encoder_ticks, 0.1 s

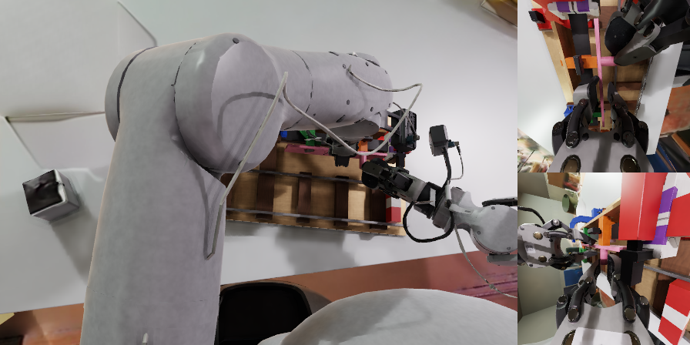R joints 12 -40 -69 -114 49 -27 -31, 347 -126 110, 57 70 -44, -3 -51 -86, 11. L joints -19 -96 45 -76 -6 -22 -28, 377 -76 111, -4 -26 -97, -99 12 1, 14. Camera 155 195 868, 23 -14 -96, -3 -99 14
2185,1591,1261,751,2610,1742,1692,11,1828,955,2563,1186,1982,1793,1724,14

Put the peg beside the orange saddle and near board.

2185,1591,1261,751,2610,1742,1692,0,1817,950,2580,1186,1968,1795,1743,13
